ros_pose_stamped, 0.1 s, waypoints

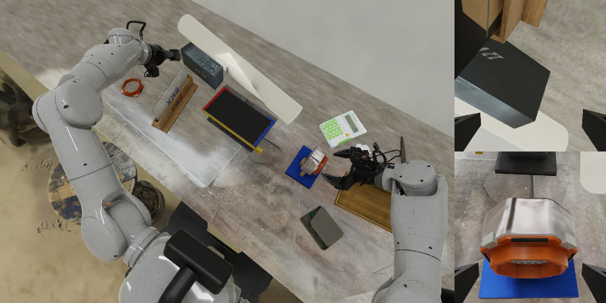R 526 -182 136, 3 68 -73, 100 -3 1, 84. L 562 560 140, 64 0 -77, -37 88 -31, 89. Camera 119 -26 954, 28 20 -94, 57 -82 0
right_pose: {position: {x: 0.5257, y: -0.1815, z: 0.1361}, orientation: {x: -0.665, y: -0.651, z: -0.268, w: 0.251}}
right_gripper: {position: 0.0837}
left_pose: {position: {x: 0.5618, y: 0.5604, z: 0.1396}, orientation: {x: -0.235, y: 0.911, z: -0.083, w: 0.329}}
left_gripper: {position: 0.0895}

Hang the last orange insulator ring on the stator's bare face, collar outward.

right_pose: {position: {x: 0.5256, y: -0.1810, z: 0.1363}, orientation: {x: -0.665, y: -0.651, z: -0.262, w: 0.256}}
left_pose: {position: {x: 0.4376, y: 0.6690, z: 0.0596}, orientation: {x: -0.170, y: 0.962, z: 0.007, w: 0.216}}
left_gripper: {position: 0.0898}
